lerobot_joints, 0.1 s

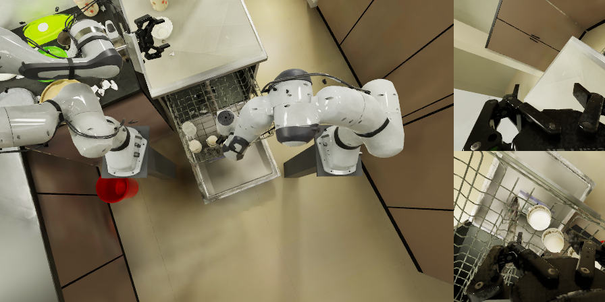R joints 91 57 -4 -118 29 174 5, 72 24 -203, 1 0 -100, -79 61 -1, 78. L joints -67 -50 53 -168 -128 164 56, 364 246 263, 52 -81 -28, -52 -4 -86, 88. Camera -254 28 1129, 18 -1 -98, -1 -100 0
{"right_j1.pos": 91.3, "right_j2.pos": 56.9, "right_j3.pos": -4.4, "right_j4.pos": -118.2, "right_j5.pos": 29.5, "right_j6.pos": 174.1, "right_j7.pos": 5.1, "right_grip.pos": 89, "left_j1.pos": -66.9, "left_j2.pos": -49.7, "left_j3.pos": 53.0, "left_j4.pos": -167.6, "left_j5.pos": -127.8, "left_j6.pos": 163.8, "left_j7.pos": 55.7, "left_grip.pos": 100}

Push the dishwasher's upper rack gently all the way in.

{"right_j1.pos": 93.5, "right_j2.pos": 56.4, "right_j3.pos": -5.1, "right_j4.pos": -120.4, "right_j5.pos": 29.0, "right_j6.pos": 175.9, "right_j7.pos": 3.6, "right_grip.pos": 44, "left_j1.pos": -66.9, "left_j2.pos": -49.7, "left_j3.pos": 53.0, "left_j4.pos": -167.6, "left_j5.pos": -127.8, "left_j6.pos": 163.8, "left_j7.pos": 55.7, "left_grip.pos": 100}
